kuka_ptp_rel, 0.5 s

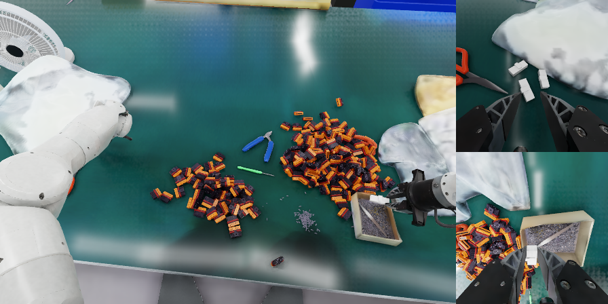R joints -124 49 73 -91 -115 16 -35, 413 -408 82, 24 21 -95, -96 21 -19, 17. L joints -3 -50 42 -45 -177 -19 56, 557 554 42, 20 63 -75, 98 -5 21, 33. Camera 98 28 724, 56 6 -82, 10 -100 0

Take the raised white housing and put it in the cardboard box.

R: PTP_REL {A1 -1.97, A2 -0.32, A3 0.80, A4 0.60, A5 -0.20, A6 -0.01, A7 1.10}
R: GRIP(0.0)
L: PTP_REL {A1 1.15, A2 -0.37, A3 -0.29, A4 1.27, A5 -0.22, A6 0.30, A7 -0.61}
L: GRIP(34.2)
